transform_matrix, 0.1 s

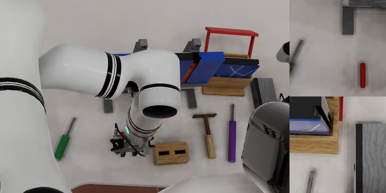R 286 -298 20, 0 0 -100, -1 -100 0, 52. L 208 72 58, 0 0 -100, 4 -100 0, 18. Camera -2 201 860, 38 -20 -90, -8 -98 18
right matrix: 1.000 -0.010 0.001 0.286 -0.010 -1.000 0.005 -0.298 0.001 -0.005 -1.000 0.020; gripper: 0.052
left matrix: 0.999 0.045 -0.001 0.208 0.045 -0.999 0.000 0.072 -0.001 0.000 -1.000 0.058; gripper: 0.018

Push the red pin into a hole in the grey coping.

right matrix: 1.000 0.004 -0.001 0.285 0.004 -1.000 -0.002 -0.298 -0.001 0.002 -1.000 0.047; gripper: 0.010
